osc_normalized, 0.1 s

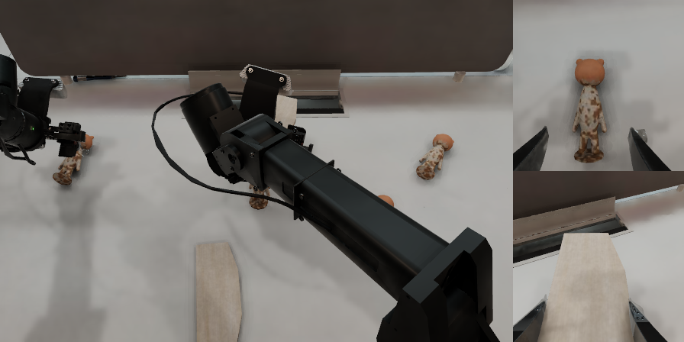R 566 -13 149, 82 -30 -49, -35 -94 -1, 69. L 595 381 80, 53 -5 -85, -10 -99 -1, 65. Camera 71 8 603, 66 0 -75, 0 -100 0

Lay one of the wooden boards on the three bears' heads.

[0.006, -0.002, -0.034, 0.000, 0.000, 0.000, 0.35, 0.048, 0.003, -0.085, -0.007, -0.021, 0.000, -0.51]
